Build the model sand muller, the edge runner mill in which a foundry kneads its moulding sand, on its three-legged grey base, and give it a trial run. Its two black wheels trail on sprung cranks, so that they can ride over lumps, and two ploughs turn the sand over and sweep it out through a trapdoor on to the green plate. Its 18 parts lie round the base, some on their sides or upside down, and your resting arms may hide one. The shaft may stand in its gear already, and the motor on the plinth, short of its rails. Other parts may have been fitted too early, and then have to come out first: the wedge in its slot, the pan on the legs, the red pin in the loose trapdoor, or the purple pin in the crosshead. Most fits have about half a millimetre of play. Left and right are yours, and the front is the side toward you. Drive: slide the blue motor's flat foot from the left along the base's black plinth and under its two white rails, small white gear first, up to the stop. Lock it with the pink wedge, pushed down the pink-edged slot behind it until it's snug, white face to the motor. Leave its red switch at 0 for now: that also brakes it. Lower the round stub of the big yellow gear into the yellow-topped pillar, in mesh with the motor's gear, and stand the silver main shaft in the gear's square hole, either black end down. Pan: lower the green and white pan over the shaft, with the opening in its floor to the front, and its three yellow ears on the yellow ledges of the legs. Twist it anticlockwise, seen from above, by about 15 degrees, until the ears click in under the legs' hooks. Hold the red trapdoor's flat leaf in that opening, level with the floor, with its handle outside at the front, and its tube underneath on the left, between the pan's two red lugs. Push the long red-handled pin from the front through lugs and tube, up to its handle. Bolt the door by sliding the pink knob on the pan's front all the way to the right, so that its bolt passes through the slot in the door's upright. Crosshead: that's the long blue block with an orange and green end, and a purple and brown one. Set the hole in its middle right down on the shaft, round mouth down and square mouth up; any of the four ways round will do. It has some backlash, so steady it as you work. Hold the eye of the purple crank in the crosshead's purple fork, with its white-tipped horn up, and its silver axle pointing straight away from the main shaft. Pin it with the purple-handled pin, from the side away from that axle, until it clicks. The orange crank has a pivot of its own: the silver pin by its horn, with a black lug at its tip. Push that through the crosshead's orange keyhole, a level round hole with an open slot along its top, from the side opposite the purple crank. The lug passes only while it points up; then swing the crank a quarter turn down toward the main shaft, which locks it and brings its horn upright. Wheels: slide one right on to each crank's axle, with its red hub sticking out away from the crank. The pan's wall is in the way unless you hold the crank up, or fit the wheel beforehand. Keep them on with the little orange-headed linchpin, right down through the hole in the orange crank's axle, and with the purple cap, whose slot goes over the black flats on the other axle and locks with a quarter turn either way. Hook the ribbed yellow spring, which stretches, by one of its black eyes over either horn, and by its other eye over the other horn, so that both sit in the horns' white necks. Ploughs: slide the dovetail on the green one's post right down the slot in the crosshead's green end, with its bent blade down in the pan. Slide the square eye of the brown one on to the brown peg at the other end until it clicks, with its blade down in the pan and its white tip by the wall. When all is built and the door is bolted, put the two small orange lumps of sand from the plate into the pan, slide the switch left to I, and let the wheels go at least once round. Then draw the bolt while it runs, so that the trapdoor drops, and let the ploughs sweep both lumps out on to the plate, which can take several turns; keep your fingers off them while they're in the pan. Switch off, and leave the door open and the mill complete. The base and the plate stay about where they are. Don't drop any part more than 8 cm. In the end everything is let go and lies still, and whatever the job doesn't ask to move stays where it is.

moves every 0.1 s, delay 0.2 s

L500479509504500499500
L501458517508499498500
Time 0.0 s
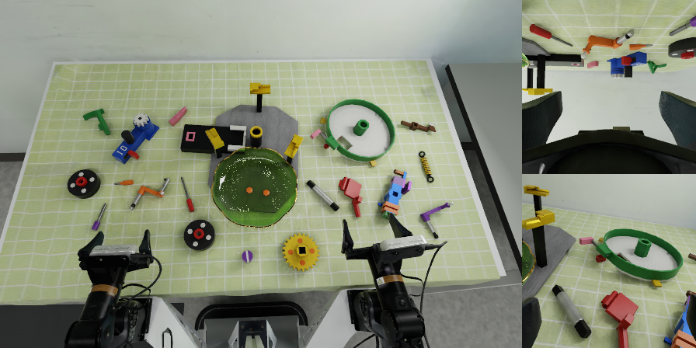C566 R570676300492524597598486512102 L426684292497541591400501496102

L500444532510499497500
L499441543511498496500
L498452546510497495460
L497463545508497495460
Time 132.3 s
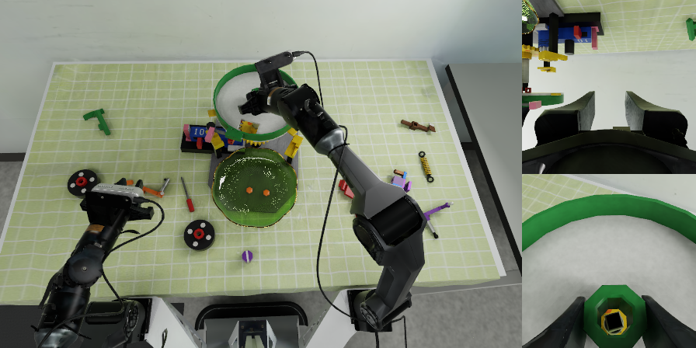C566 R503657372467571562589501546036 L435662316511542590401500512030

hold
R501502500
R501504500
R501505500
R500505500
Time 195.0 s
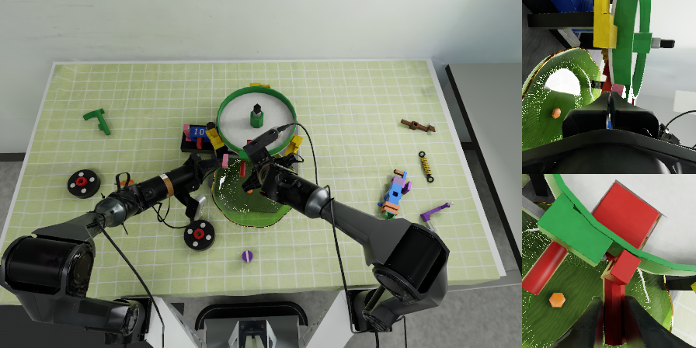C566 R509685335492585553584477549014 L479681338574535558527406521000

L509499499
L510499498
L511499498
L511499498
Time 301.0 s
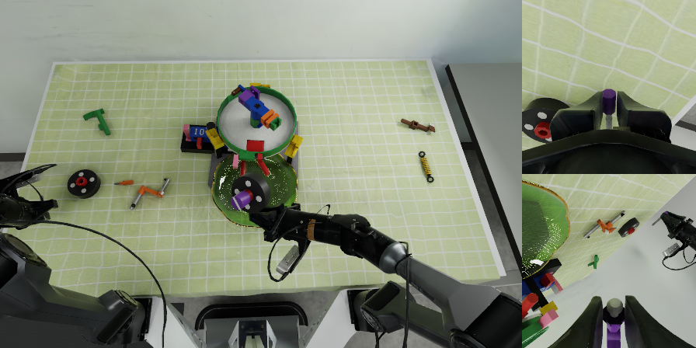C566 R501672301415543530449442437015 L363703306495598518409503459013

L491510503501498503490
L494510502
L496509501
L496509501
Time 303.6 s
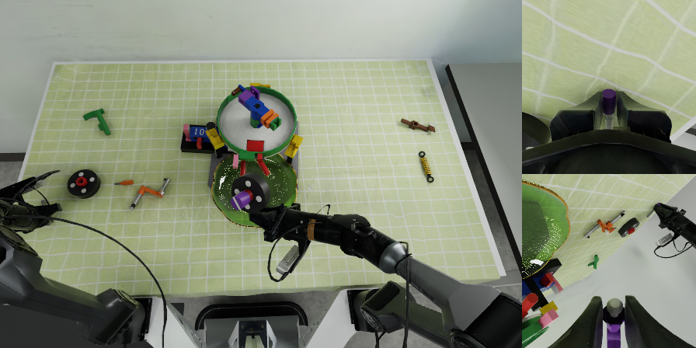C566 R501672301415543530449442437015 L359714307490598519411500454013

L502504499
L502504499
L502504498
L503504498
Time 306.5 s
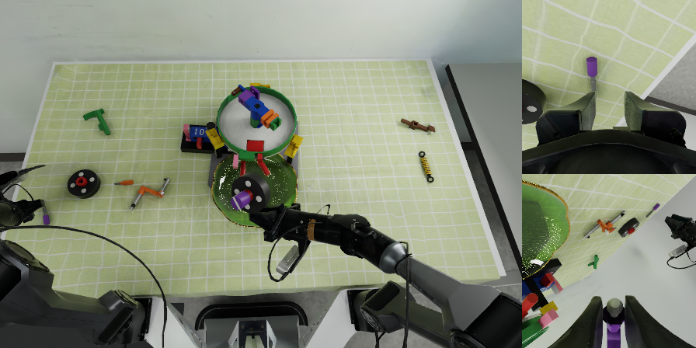C566 R501672301415543530449442437015 L352697305474593525413488452029

L463487483504494520511
L470487488503496517506
L469486488505497519500
L468485486506498521500
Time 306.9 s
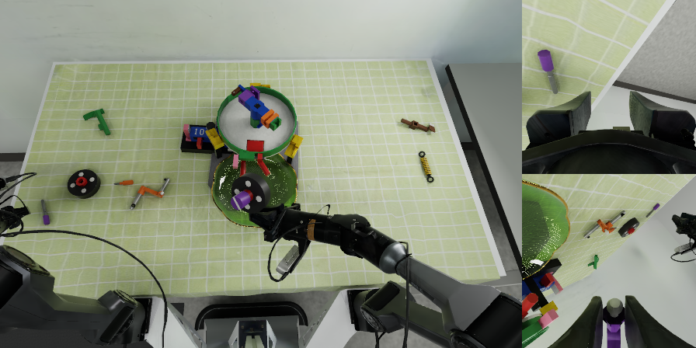C566 R501672301415543530449442437015 L342695299456586524420474446039

L472486489510502523500
L477487492513505523500
L492489502516509518500
L504490510519513513500
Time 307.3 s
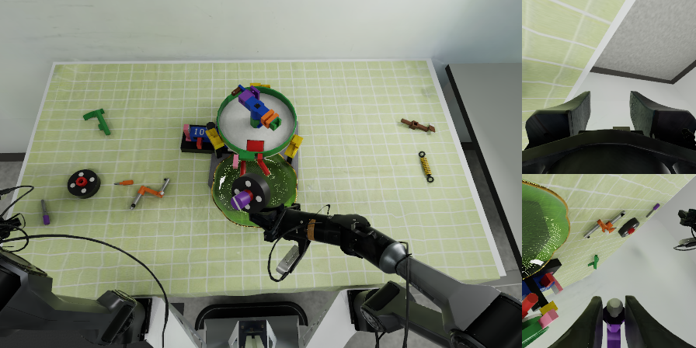C566 R501672301415543530449442437015 L334695293439575527427461443040

L518495517520515507500
L526498519521516503500
L532501519519515499500
L532503517517513496500
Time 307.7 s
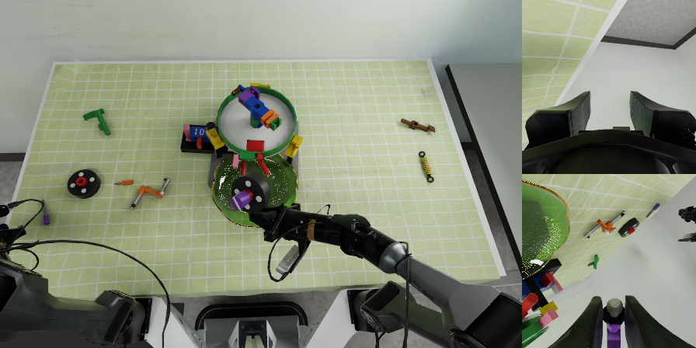C566 R501672301415543530449442437015 L337695295435560547425462445040

L527502514514510495500
L522503511511508495500
L517503508508506495500
L514503506506505495500
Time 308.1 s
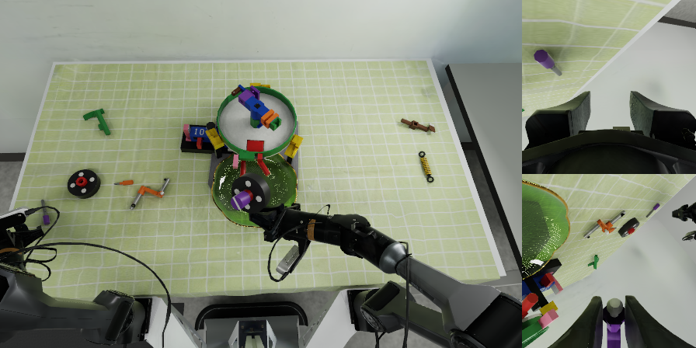C566 R501672301415543530449442437015 L347697299445553564417475450040

L511502505505504496500
L510502505505503497500
L509501505504503497500
L508501504504503497500
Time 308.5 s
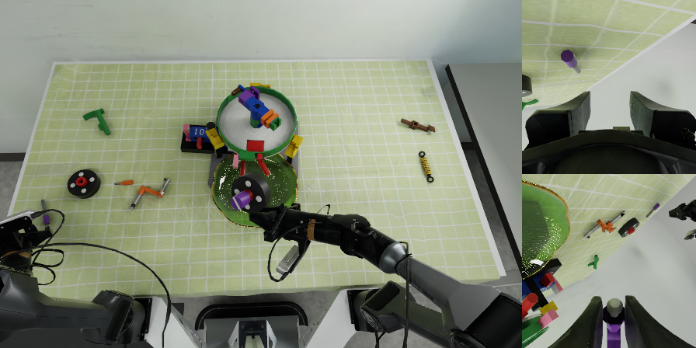C566 R501672301415543530449442437015 L352699300450552570414482452040

L507501504504503497500
L507501504504502498500
L504499504503502499500
L502498503
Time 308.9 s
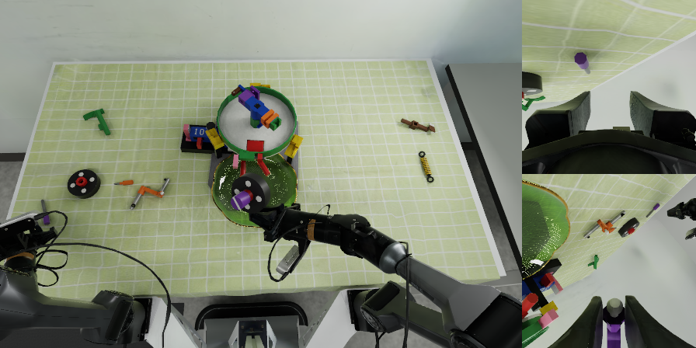C566 R501672301415543530449442437015 L355700301453551572413486453040

L499497503
L499497503
L499498503
L499498503
L499498503
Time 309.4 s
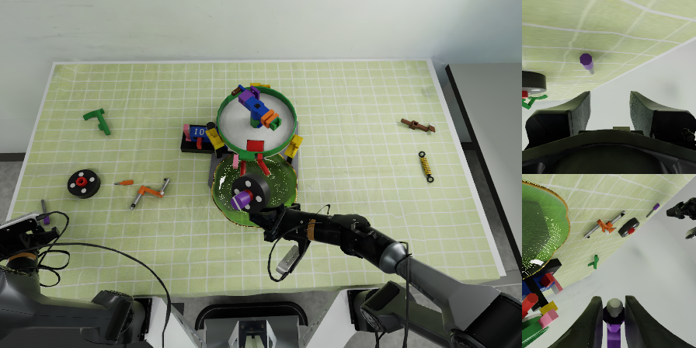C566 R501672301415543530449442437015 L355700301454551573412488453040

L499497502
L498498501
L498498501
L498498501
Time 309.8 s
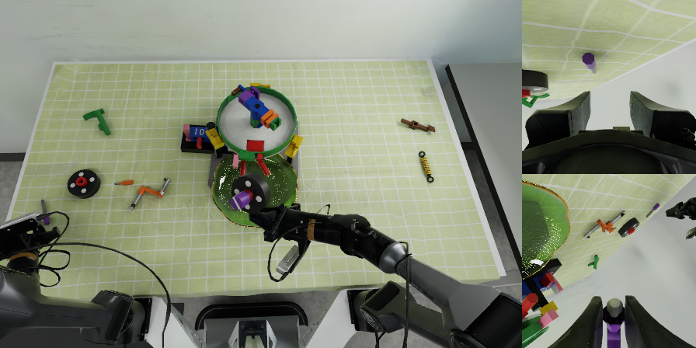C566 R501672301415543530449442437015 L356700301455550574412488454040

hold
hold
hold
hold
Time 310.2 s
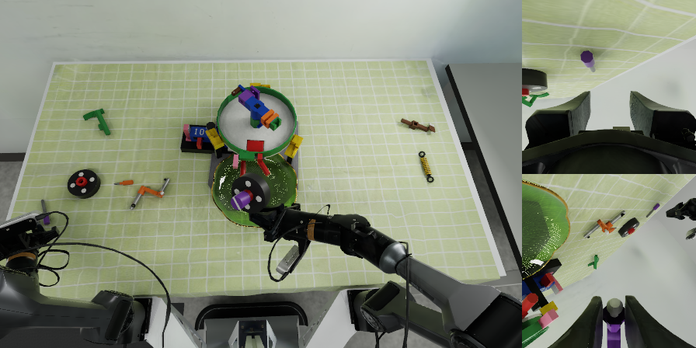C566 R501672301415543530449442437015 L355700302455550574412488454040

L504507499500500497500
L508512498500500494500
L510515498500501493500
L512514497499501493500
L512513497499501494500
L512512497499501494500
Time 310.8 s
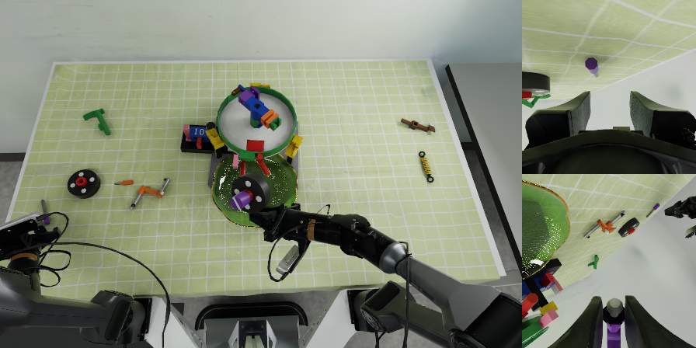C566 R501672301415543530449442437015 L356703301457552574411492454040

L511512497499501495500
L510511498500501495500
L510511498500500495500
L509509498500500496500
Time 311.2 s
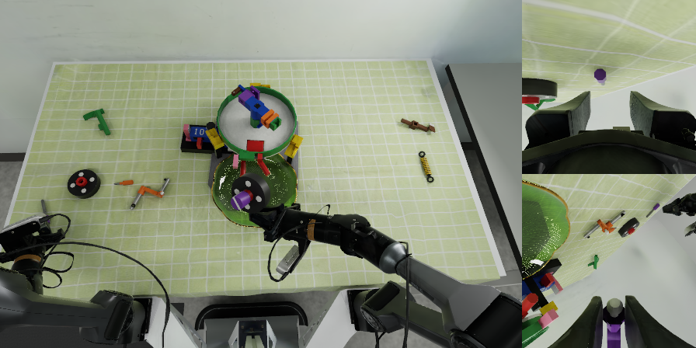C566 R501672301415543530449442437015 L359705301460554574411496455040

L508506498499500497500
L506504498
L505504498
L505503498
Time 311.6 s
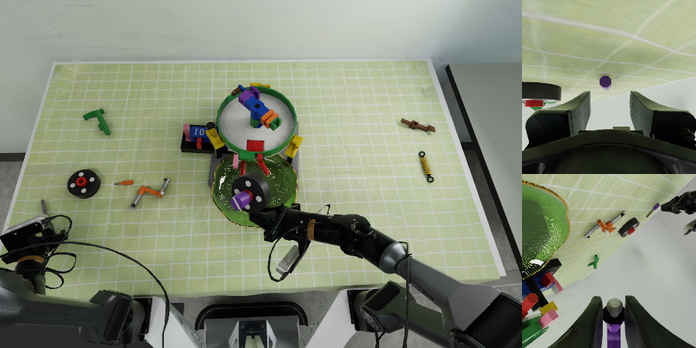C566 R501672301415543530449442437015 L360707301462555575411499455040

L505503498
L504503498
L502502499
hold
hold
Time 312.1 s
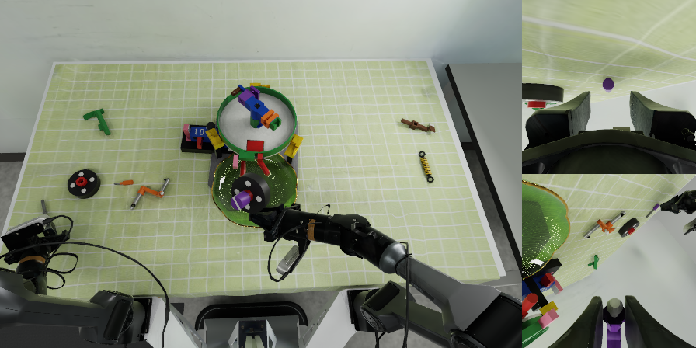C566 R501672301415543530449442437015 L361708301463555574411500455040

L499502501
L498504504
L498504504
L497505506
L495505507
L494504507
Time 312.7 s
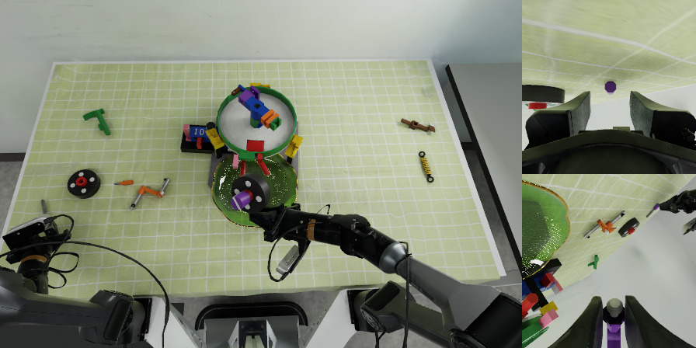C566 R501672301415543530449442437015 L362709301463556574411501455040

L492502507
L492502508
L493502507
L493502508501501502500
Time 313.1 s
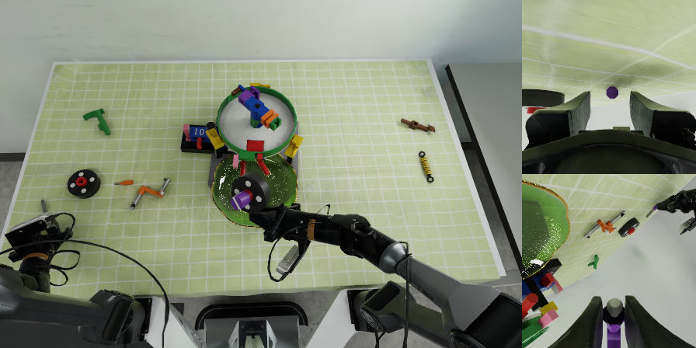C566 R501672301415543530449442437015 L361711303464557574411501455040

L493502509
L493501509
L493500509
L492500510
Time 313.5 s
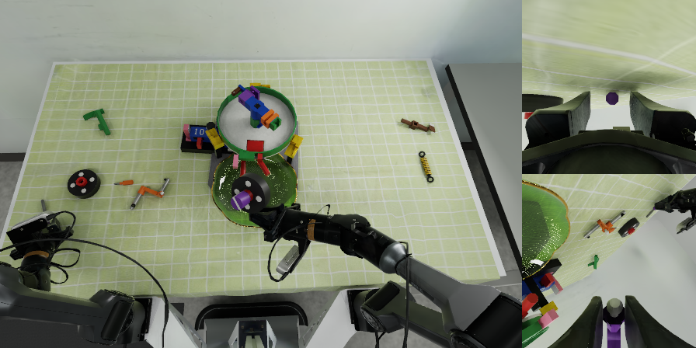C566 R501672301415543530449442437015 L360713304464557574411502455040

L493500510
L493498508
L494497506
L495496504
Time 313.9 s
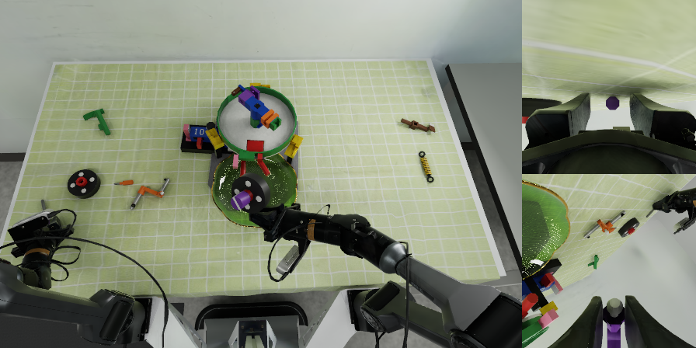C566 R501672301415543530449442437015 L360714306464557574410501455040

L495496504
L495496504
L495496504
L496497504
L498498502
hold
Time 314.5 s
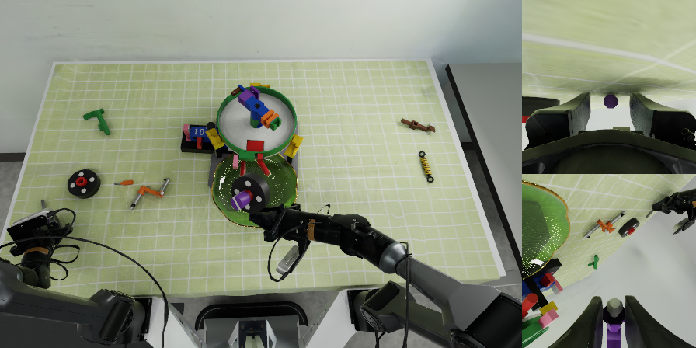C566 R501672301415543530449442437015 L359713307464556574410501456040

hold
hold
L500500500500500500460
L500500500500500500460
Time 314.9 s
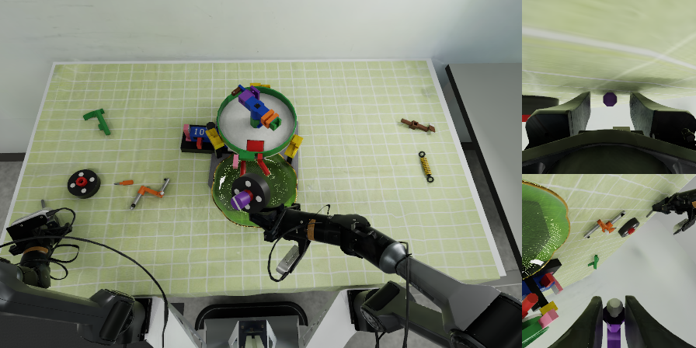C566 R501672301415543530449442437015 L358713307463556575410500456040

L500500500500500500476
L500500500500500500488
L500500500500500500488
L500500500500500500488
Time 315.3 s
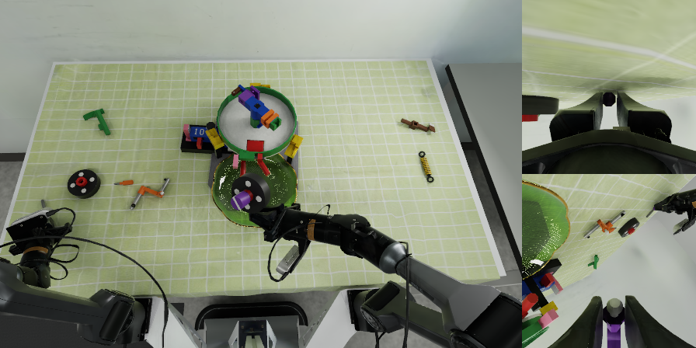C566 R501672301415543530449442437015 L358713307463556575410500456014

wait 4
R499493514499505502490 L500489500
R499486528497511504490 L500479500
R498481536497514505490 L500473499
R499477541496517507490 L501480499
R501477543495518508490 L501490498
R502479540495516507490 L501497498
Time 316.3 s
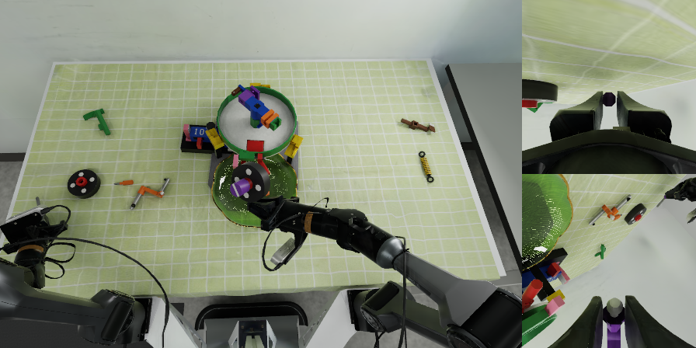C566 R500668307416541536445439443015 L358707307463555575410500455013

R503478541494516508490 L500498498
R504477542494517509490 L499498498
R505479537495515508490 L499498498
R507478537494516509490 L500498498
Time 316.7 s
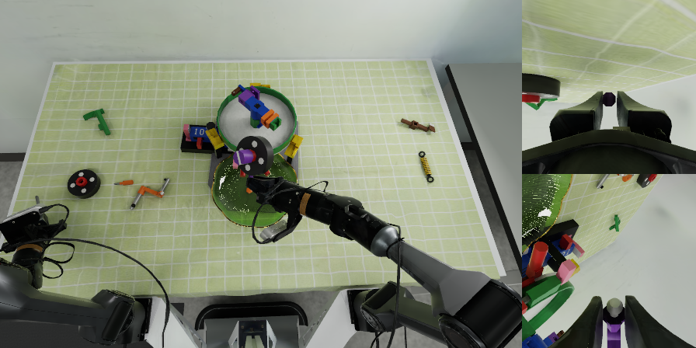C566 R500663320421538548441432456015 L358706307463555575410500456013

R507476539493517510490
R506479533495515509490
R508478534494516510490
R510478537493517511490
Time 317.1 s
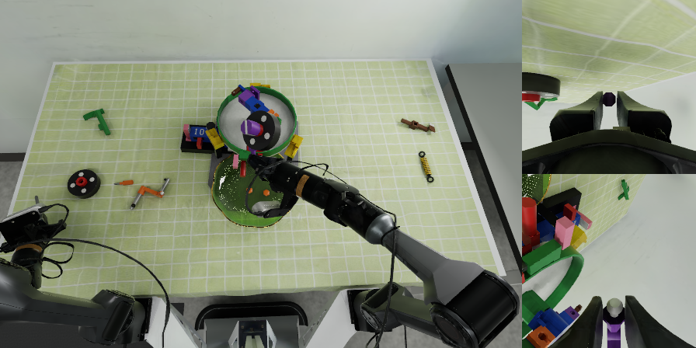C566 R501657331427535559441424472015 L358706307463555575410500456013

R508481530495513509490
R509479531494514511490
R510478533493515512490
R512475537491517515490
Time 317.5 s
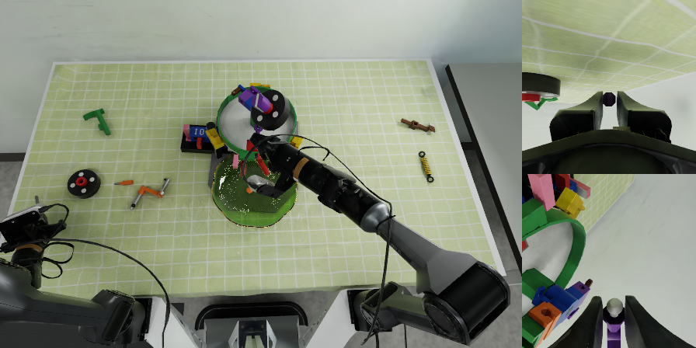C566 R503653341434533567445417488015 L358706307463556575410500456013

R514475538490518516490
R514476536490518517490
R514477534490517517490
R513479532490517517490
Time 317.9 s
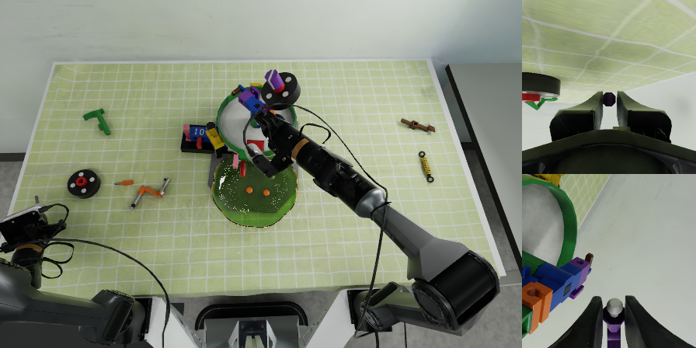C566 R505647353443533575457410507015 L358706307463555575410500456013

R513480530489516517490
R512481528489515518490
R512482526489514518490
R510482524489513518490
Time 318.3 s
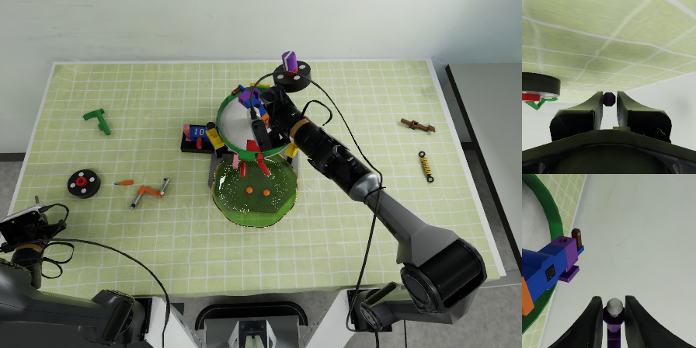C566 R508643363452534581478406526015 L358706307463555575410500456013

R509483522489512518490
R507484520490511518490
R506485519490510518490
R505486518489510519490
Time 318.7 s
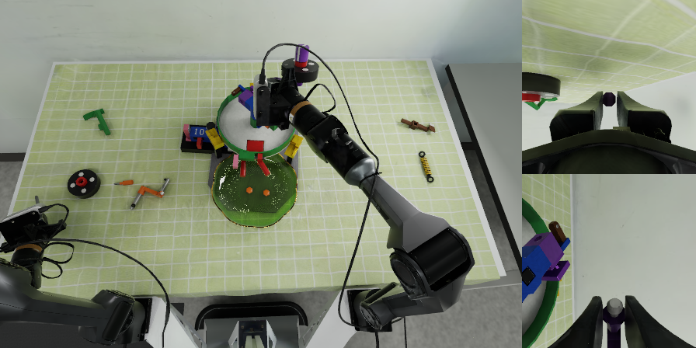C566 R510641370458538582502410543015 L358706307463555575410500456013

R504486517489510520490
R502487515489509520490
R500487514489509520490
R499488512489508520490
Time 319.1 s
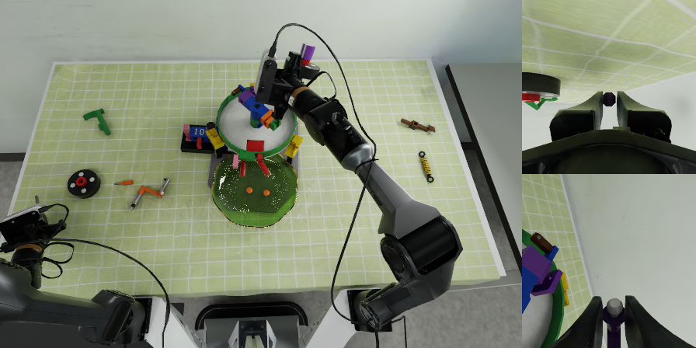C566 R510640376459543581525420555015 L358706307463556575410500456013

R498488511488507520490
R496489511488507520490
R495489510488506521490
R493491508488506521490
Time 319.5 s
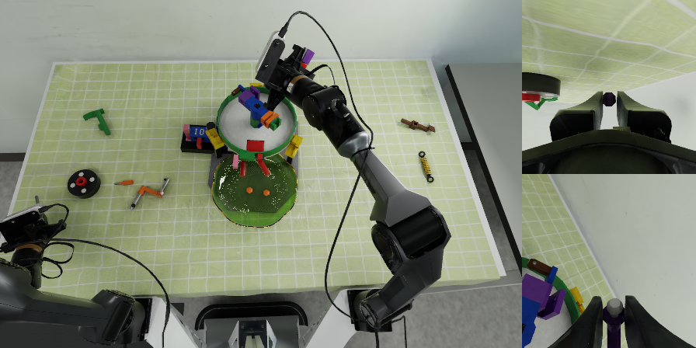C566 R508640380457547577546438564015 L358706307463556575410500456013

R493493508487505521490
R492497508487504520490
R491500508486504519490
R492506508487504517490
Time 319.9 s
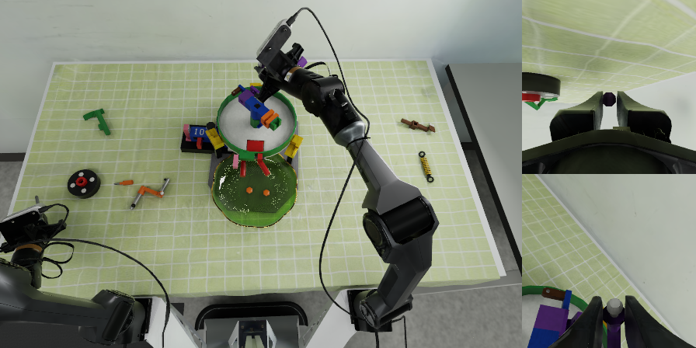C566 R504640382451550571562462569015 L358706307463556575410500456013

R494508507488504515490
R497508506491504512490
R500502505495503508490
R501498504497503506490
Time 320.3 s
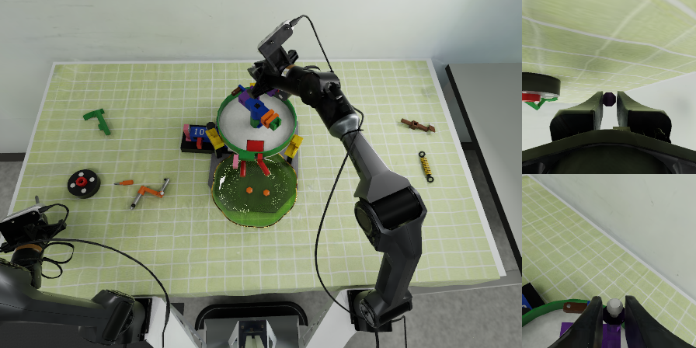C566 R500646384445553564569486571015 L358706307463556575410500456013

R502497504499502504490
R502497503499502504490
R502497503500502504490
R503498504500502503490
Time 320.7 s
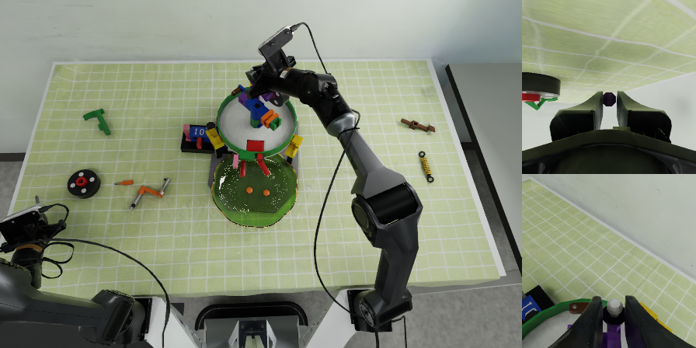C566 R499650385443554562571495570015 L358706307463556575410500456013

R503499504500502503490
R504499504500502502490
R504497504
R504494503
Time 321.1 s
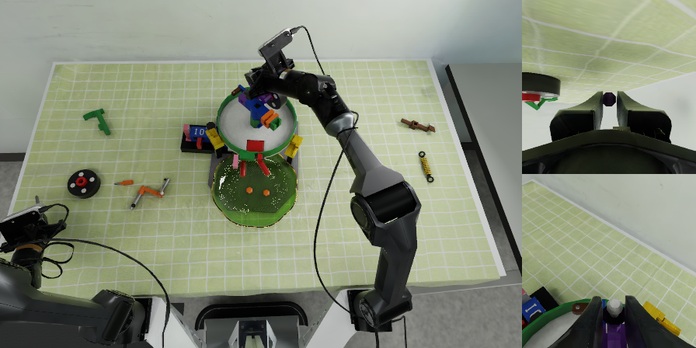C566 R498652385442554561572499569015 L358706307463556575410500456013

R505493503
R505492503502502501490
R505491503502502501490
R505491503502502501490
R504492502
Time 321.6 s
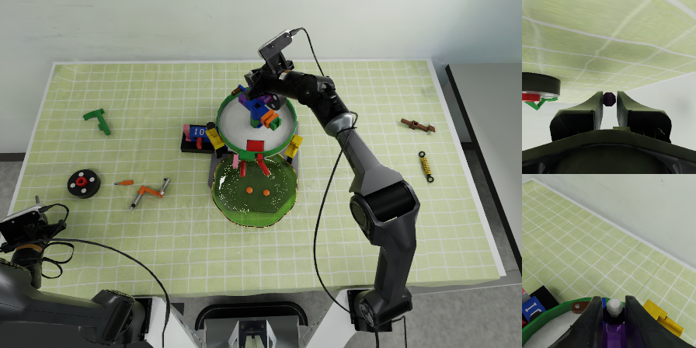C566 R498653385442554561572500569015 L358706307463556575410500456013

R503493501
R502494500
R501495499
R501496499
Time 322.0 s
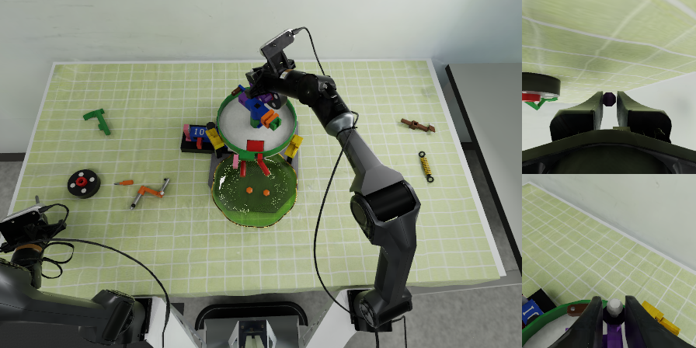C566 R499652386442554562573500568015 L358706307463556575410500456013

hold
hold
hold
hold
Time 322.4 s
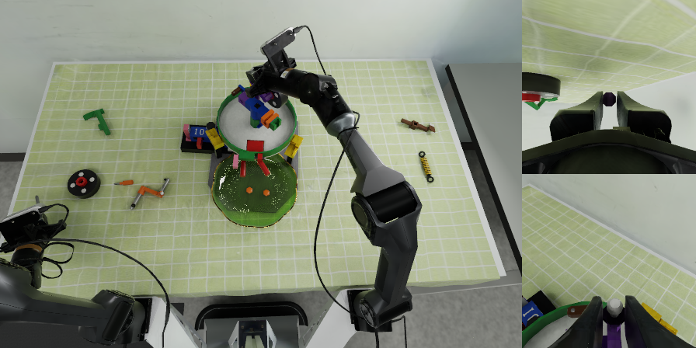C566 R499651386443553562573499568015 L358706307463556575410500456013

R499503500500498500490
R499505499499497500490
R498506499499496499490
R497509498498495499490
R496509497498496499490
R496508498498497499490
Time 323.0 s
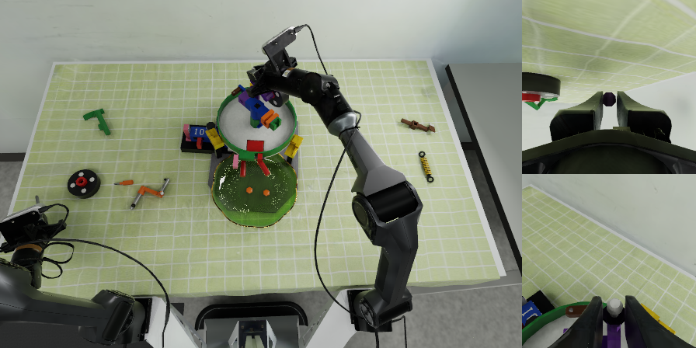C566 R500651386442553562572499569015 L358706307463556575410500456013

R496507499498498500490
R497507499498498500490
R497507499
R497507499
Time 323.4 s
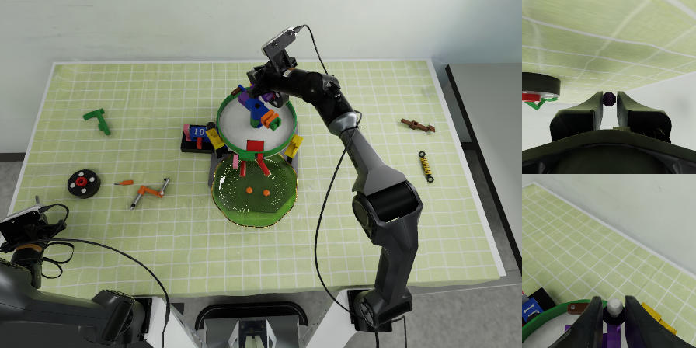C566 R500651386441553561571499570015 L358706307463556575410500456013

R497506499
R498503500
hold
hold
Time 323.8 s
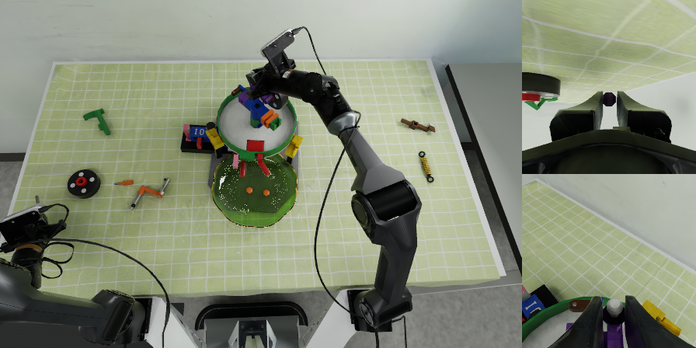C566 R499653385440554559570500571015 L358706307463556575410500456013

R500498500
hold
R500500500
R500502500
